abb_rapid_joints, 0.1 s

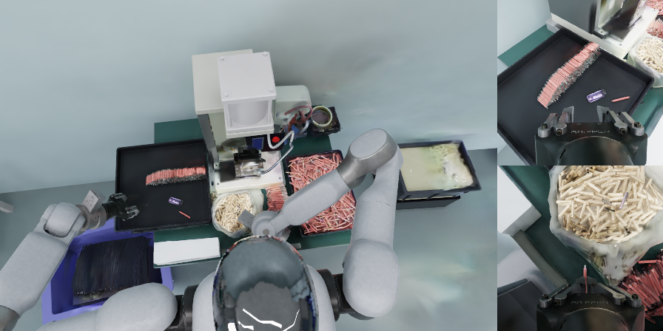R joints 15 69 -96 124 130 -20 59, 221 -19 29, 9 10 -99, 74 -67 0, 4. L joints 9 14 56 -113 -56 18 35, 371 353 167, 39 -47 -79, -76 -65 0, 39. Camera -6 12 1288, 38 -3 -92, -11 -99 -2
T_ROB_R: MoveAbsJ [14.5,69.0,-96.1,124.1,129.7,-20.4,59.5], vmax, fine, tool0;
T_ROB_R: g_MoveTo 3.6;
T_ROB_L: MoveAbsJ [8.9,13.7,55.7,-112.6,-55.9,17.8,34.8], vmax, fine, tool0;
T_ROB_L: g_MoveTo 38.8;

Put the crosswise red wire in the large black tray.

T_ROB_R: MoveAbsJ [16.4,68.6,-94.5,126.0,131.9,-20.8,60.5], vmax, fine, tool0;
T_ROB_R: g_MoveTo 0.0;
T_ROB_L: g_MoveTo 40.4;
